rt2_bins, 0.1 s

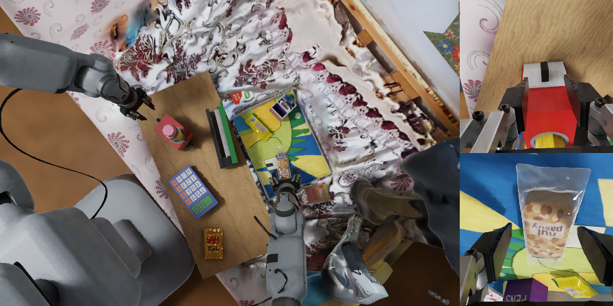R 576 -152 36, 38 38 -84, -85 50 -16, 62. L 340 267 198, 7 -30 -95, 98 21 0, 34. Camera 438 -45 1390, 2 5 -100, 78 -63 -1

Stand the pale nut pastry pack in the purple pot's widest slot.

0 128 128 129 128 128 128 98 128 128 128 128 128 128 170
